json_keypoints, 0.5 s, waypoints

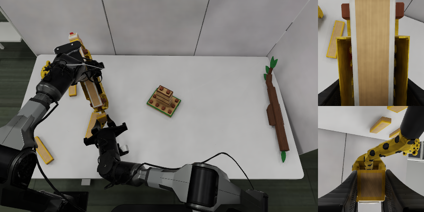R 273 189 159, 85 31 -43, -38 92 -8, 31. L 430 255 222, 50 12 -86, 37 -92 9, 63. Camera 4 -2 856, 43 -1 -90, 2 -100 2
{"right": {"points": [171.6, 151.2, 210.5, 282.8, 165.4, 160.7, 263.5, 212.1, 156.7]}, "left": {"points": [369.8, 241.4, 325.3, 445.3, 217.1, 226.2, 414.8, 293.5, 218.7]}}

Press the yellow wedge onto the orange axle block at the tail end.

{"right": {"points": [183.6, 153.8, 205.0, 288.2, 181.5, 152.1, 280.6, 200.0, 150.5]}, "left": {"points": [369.8, 241.4, 325.3, 437.8, 235.8, 224.4, 422.3, 274.8, 220.5]}}
